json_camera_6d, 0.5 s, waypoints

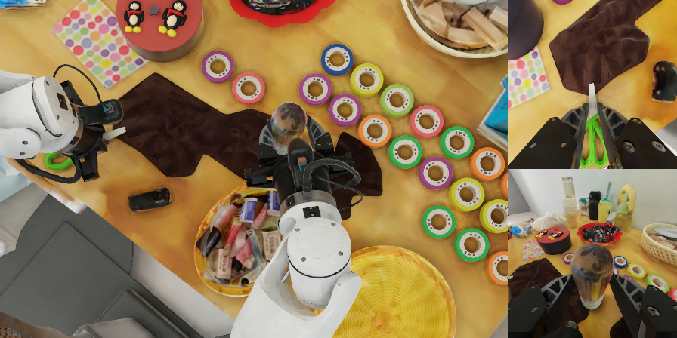R 49 -58 1168, -14 -73 67, 99 -16 3, 50. L -239 -49 1256, 20 8 98, 31 94 -14, 13. Camera 1252, 0 -15 -99
{"right": {"position": [0.049, -0.058, 1.168], "rotation": [-0.086, -0.664, -0.743, 0.987, -0.159, 0.028], "gripper": 0.050}, "left": {"position": [-0.239, -0.049, 1.256], "rotation": [0.931, -0.327, -0.163, 0.305, 0.941, -0.143], "gripper": 0.013}}

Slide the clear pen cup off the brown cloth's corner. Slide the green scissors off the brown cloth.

{"right": {"position": [0.049, -0.060, 1.156], "rotation": [-0.085, -0.666, -0.741, 0.987, -0.159, 0.029], "gripper": 0.037}, "left": {"position": [-0.239, -0.048, 1.251], "rotation": [0.931, -0.327, -0.162, 0.305, 0.941, -0.146], "gripper": 0.005}}
